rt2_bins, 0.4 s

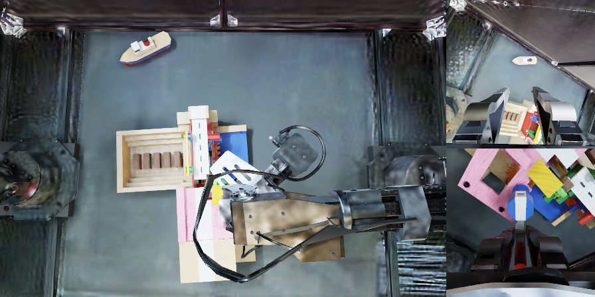R -9 -58 202, 17 -17 -97, 70 71 -1, 13. L 196 361 394, 44 -24 -86, 39 -81 43, 32. Camera 0 1 699, 12 0 -99, 1 -100 0

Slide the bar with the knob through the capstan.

0 127 129 127 128 128 128 220 128 128 128 128 128 128 120
